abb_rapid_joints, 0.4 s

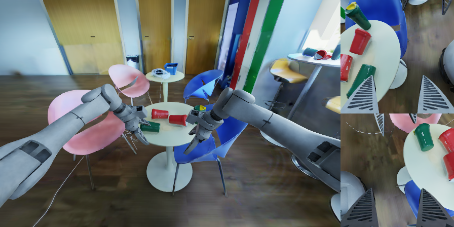R joints -2 -40 -50 -107 -3 -64 66, 577 -71 131, 24 38 -89, 95 -29 14, 119. L joints 4 40 39 -82 14 22 -76, 652 157 130, 27 -42 -87, -96 -5 -27, 119. Base. Camera 48 25 662, 84 0 -54, 0 -100 0
T_ROB_R: MoveAbsJ [-2.3,-40.4,-50.0,-106.6,-3.0,-64.1,65.7], vmax, fine, tool0;
T_ROB_R: g_MoveTo 119.0;
T_ROB_L: MoveAbsJ [4.4,39.6,38.8,-81.7,13.9,21.8,-75.5], vmax, fine, tool0;
T_ROB_L: g_MoveTo 118.9;
Set_base [0.0,0.0,0.0];

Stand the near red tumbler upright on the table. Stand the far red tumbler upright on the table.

T_ROB_L: g_MoveTo 118.7;
Set_base [20.3,0.0,0.0];
